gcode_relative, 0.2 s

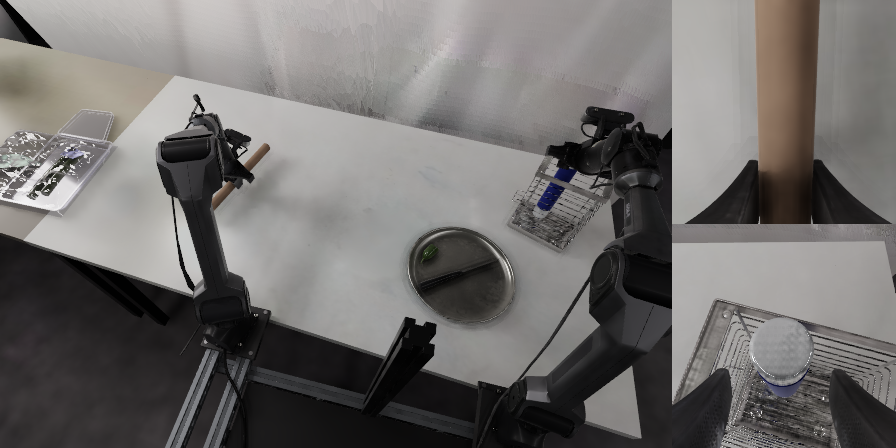R 514 -330 241, 63 -7 -77, -6 -100 4, 54. L 372 486 36, 12 -2 -99, -20 -98 -1, 26. Camera -183 20 833, 53 16 -83, 30 -95 1

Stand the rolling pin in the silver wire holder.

T1 G91 G1 X-13.7 Y10.6 Z17.5 A0.6 B-0.6 C0.8 S60.0
T2 G91 G1 X6.2 Y-15.4 Z28.7 A0.5 B-3.0 C-1.8 S0.0
